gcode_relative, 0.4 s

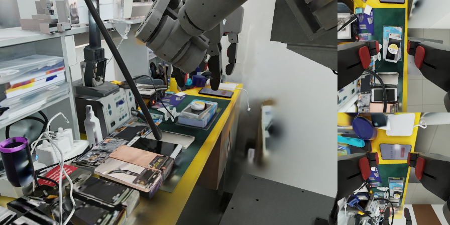R 383 -361 114, 0 16 -99, -100 -6 -1, 106. L 333 -19 152, 1 -38 -92, -100 -6 1, 106. Camera -9 860 438, 43 -81 -39, -88 -47 0

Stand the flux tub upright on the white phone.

M2
